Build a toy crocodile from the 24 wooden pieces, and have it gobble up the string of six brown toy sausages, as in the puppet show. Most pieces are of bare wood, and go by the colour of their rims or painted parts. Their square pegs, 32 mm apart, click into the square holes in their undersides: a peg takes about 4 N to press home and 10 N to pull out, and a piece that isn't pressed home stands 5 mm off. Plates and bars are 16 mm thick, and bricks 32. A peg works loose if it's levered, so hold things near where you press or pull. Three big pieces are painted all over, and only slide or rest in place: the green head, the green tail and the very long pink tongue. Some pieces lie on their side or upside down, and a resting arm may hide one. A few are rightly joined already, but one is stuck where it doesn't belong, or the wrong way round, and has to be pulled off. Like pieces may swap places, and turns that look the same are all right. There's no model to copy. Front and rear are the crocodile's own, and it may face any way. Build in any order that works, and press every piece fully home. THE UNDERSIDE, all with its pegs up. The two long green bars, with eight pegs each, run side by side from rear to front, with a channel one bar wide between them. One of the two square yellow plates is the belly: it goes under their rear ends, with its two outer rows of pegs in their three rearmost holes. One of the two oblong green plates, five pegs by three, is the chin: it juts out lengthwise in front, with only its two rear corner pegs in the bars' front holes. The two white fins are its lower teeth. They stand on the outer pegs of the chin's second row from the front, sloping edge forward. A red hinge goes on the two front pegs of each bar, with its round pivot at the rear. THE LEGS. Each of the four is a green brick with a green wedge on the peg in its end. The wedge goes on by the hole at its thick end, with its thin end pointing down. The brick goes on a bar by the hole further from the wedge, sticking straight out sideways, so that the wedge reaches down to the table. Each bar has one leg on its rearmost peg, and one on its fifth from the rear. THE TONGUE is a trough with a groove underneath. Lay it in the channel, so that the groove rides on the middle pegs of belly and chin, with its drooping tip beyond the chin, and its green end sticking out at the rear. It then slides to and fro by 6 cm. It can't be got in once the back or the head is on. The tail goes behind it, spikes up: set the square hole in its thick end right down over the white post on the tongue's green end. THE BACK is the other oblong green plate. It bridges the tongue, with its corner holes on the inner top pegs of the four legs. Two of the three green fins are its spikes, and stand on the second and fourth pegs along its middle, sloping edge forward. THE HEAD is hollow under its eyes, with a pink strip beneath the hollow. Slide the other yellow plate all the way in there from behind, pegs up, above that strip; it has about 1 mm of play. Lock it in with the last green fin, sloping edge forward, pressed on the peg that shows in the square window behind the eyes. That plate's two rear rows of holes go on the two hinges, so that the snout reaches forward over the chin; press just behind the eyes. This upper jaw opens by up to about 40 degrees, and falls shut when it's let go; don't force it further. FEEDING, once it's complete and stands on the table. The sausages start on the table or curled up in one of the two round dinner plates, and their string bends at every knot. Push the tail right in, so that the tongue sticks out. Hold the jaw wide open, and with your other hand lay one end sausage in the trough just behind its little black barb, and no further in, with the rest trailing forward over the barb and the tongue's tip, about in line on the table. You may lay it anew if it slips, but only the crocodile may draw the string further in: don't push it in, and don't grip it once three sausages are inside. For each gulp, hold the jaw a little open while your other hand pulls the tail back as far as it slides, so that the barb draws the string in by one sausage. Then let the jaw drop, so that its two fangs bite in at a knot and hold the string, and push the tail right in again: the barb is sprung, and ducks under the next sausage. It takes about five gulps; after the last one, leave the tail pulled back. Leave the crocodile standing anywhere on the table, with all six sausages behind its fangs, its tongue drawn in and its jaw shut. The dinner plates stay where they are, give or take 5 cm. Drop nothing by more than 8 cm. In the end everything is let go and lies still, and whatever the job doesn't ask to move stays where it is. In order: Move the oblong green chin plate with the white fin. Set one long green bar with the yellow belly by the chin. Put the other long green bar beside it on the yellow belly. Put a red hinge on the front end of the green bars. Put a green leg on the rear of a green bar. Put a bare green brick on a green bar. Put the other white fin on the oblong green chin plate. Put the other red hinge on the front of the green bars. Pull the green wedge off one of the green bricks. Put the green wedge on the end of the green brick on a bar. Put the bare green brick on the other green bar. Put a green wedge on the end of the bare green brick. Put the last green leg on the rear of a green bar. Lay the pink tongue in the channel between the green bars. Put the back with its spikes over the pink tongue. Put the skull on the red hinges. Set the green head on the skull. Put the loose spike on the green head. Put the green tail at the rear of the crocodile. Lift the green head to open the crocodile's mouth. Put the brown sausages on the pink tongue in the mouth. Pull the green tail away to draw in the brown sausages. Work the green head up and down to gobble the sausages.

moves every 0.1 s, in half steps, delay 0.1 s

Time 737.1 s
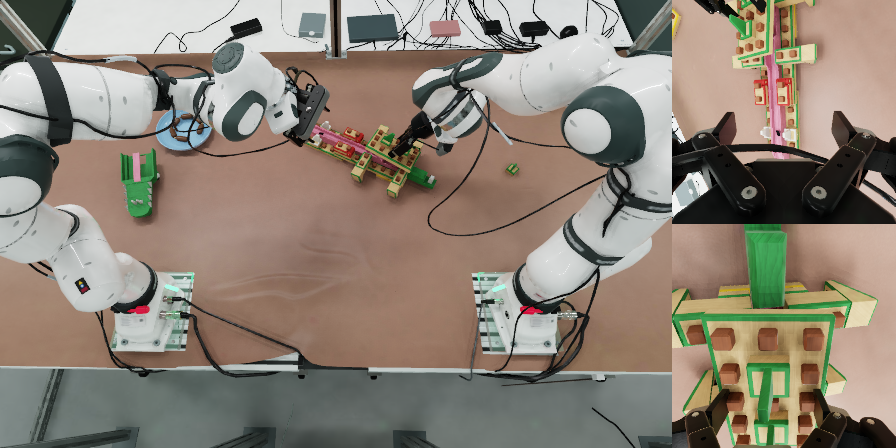C565 R540747430448585503455476414078e609612351 L487704418544587524454545424088e376605330

R481504497
R481504497
R481504497
R477504497
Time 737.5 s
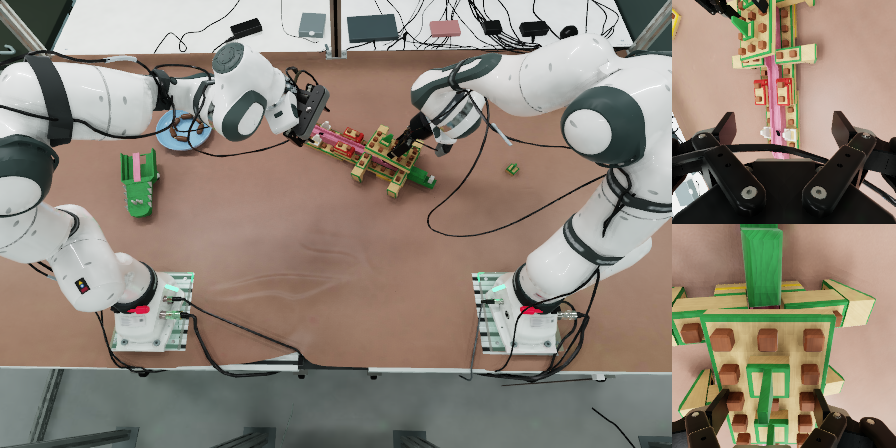C565 R540747430448585503455476414078e609612351 L487704418544587524454545424088e376605330

R473504496
R473504496
R475504495
R477504497
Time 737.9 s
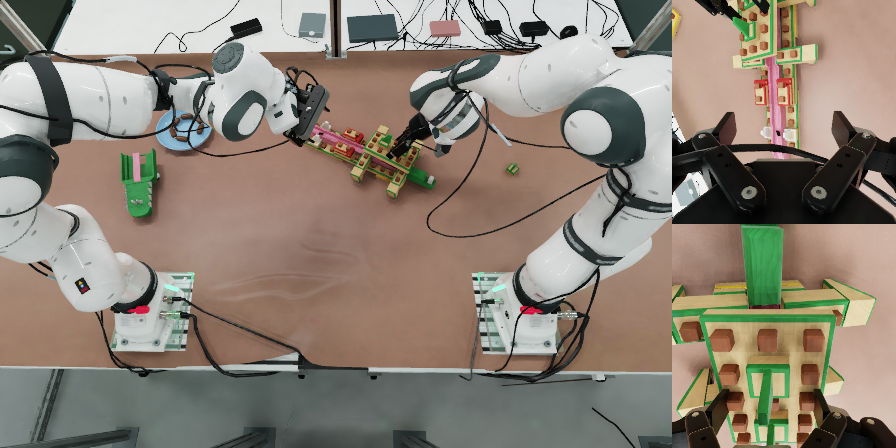C565 R539747429448585504455477414078e609612351 L487704418544587524454545424088e376605330

R480504499
R480504499
R480504499
R480504499
R484502500
R488502502
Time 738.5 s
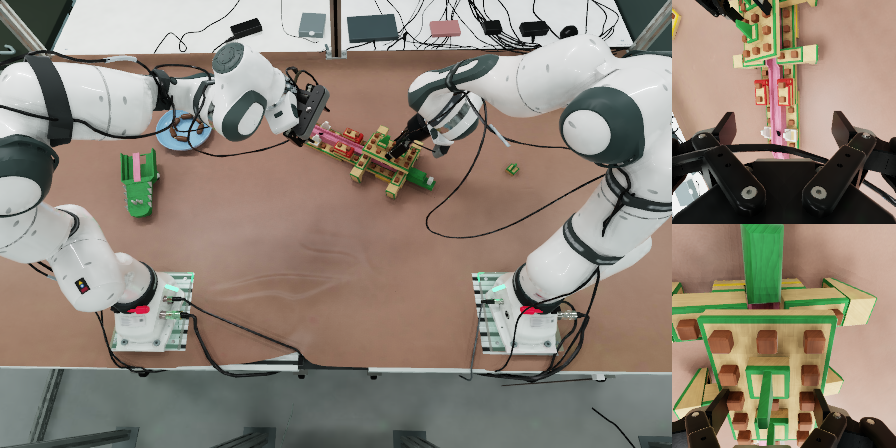C565 R537748429448585503456476414078e608612351 L487704418544587524454545424088e376605330

R492500503
hold
R505498503
R509498505
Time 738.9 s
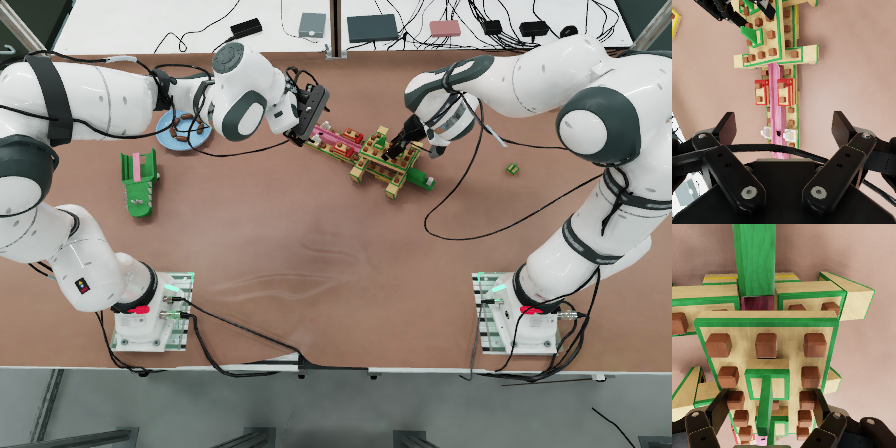C565 R535748429448585502455475414078e608612352 L487704418544587524454545424088e376605330

R509498505
R509498505
R509498505
R509498505
R507498503
R507498503
R507498503
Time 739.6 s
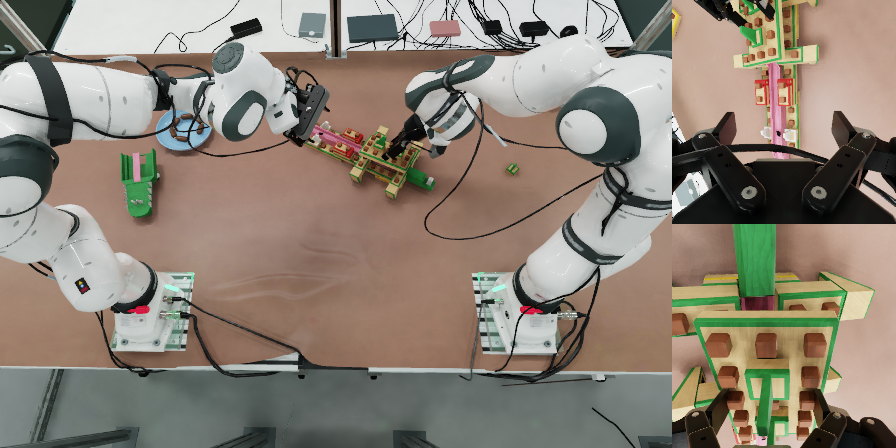C565 R536748429447585502455474415078e608612352 L487704418544587524454545424088e376605330

R507498503
R507498503
R504498501
hold
R495498495
R495498495
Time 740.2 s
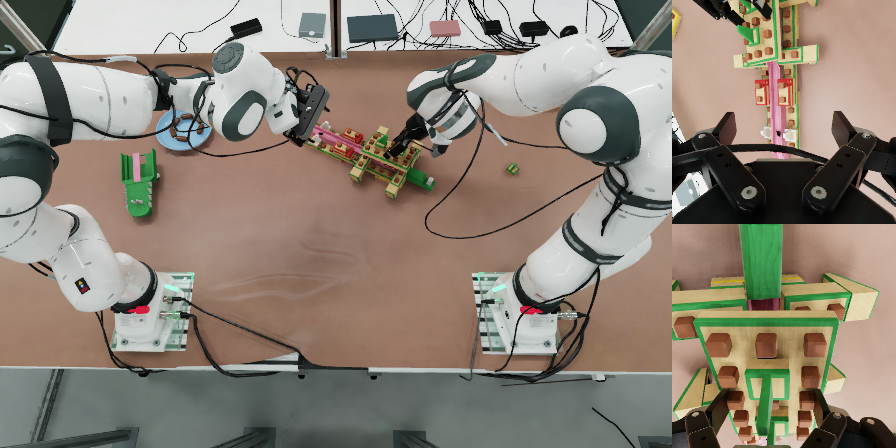C565 R537748430447585503454474415078e608612352 L487704418544587524454545424088e376605330

R495498495
R496494501502502498490
R499490504501508496490
R501490510501508496490
R502490516499510496490
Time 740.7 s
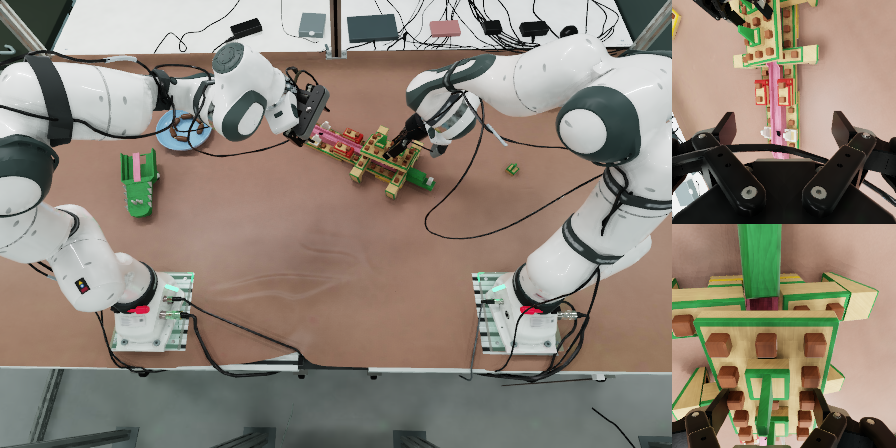C565 R537748430448585503454475415078e608612352 L487704418544587524454545424088e376605330

R502494512500508498490
R501500510500506498490
R503500508499506496490
R503502508499506496490
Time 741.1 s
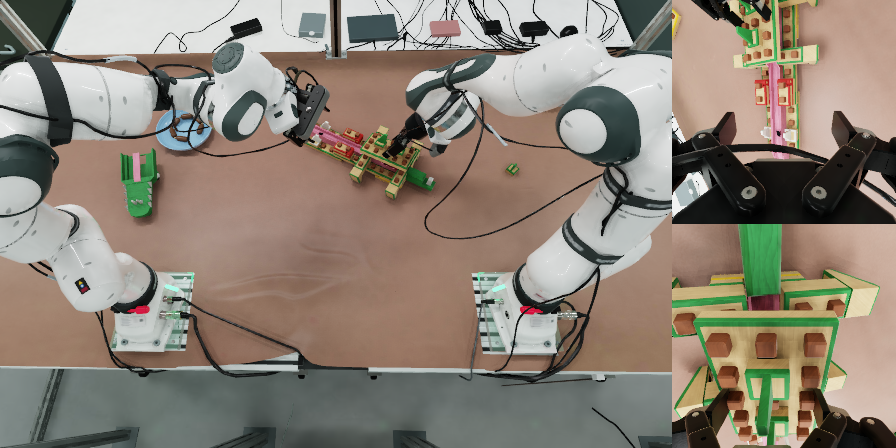C565 R537748430448585504453475416078e608612352 L487704418544587524454545424088e376605330

R503502508499506496490
R503502508
R503502508
R503502508
R501502506
R501502504
hold
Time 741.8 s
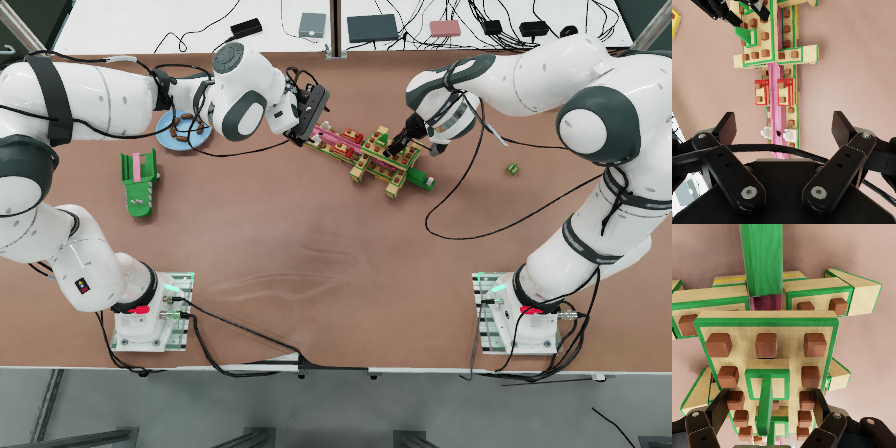C565 R537748431449586505450475417078e608612352 L487704418544587524454545423088e376605330

hold
hold
hold
hold
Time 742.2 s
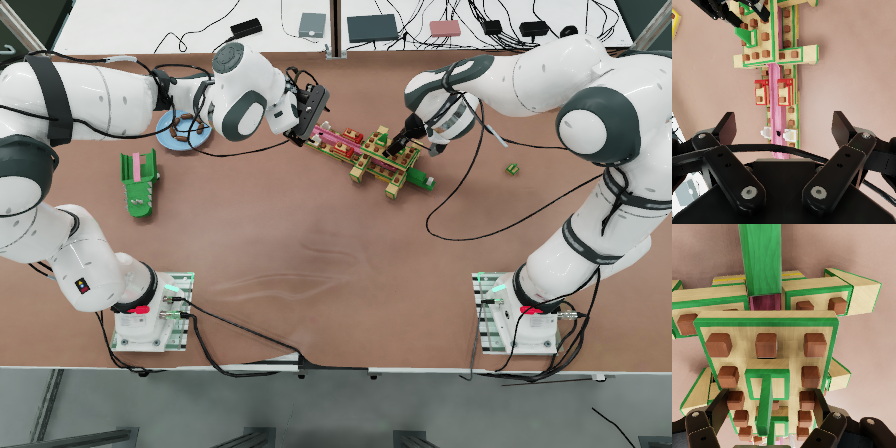C565 R537748431449586505450475417078e607612352 L487704418544587524454545423088e376605330

hold
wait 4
R498504498
R500506498
R500506498
